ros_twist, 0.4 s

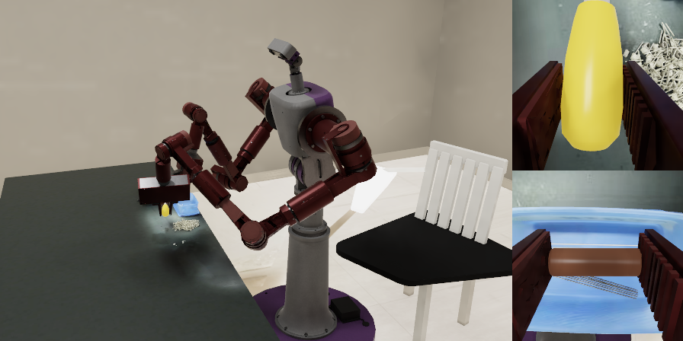R 462 -105 67, 26 1 -97, 6 -100 0, 39. L 547 34 69, -6 -49 -87, -100 10 1, 25. Base. Camera 764 1706 820, -29 -89 -34, -95 31 0

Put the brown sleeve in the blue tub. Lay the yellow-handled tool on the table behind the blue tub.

right_twist: {linear: {x: -0.014, y: 0.005, z: -0.103}, angular: {x: 0.00, y: 0.28, z: -0.04}}
right_gripper: {position: 0.031}
left_twist: {linear: {x: 0.000, y: 0.000, z: 0.000}, angular: {x: 0.00, y: 0.00, z: 0.00}}
left_gripper: {position: 0.013}
cmd_vel: {linear: {x: 0.000, y: 0.000}, angular: {z: 0.000}}
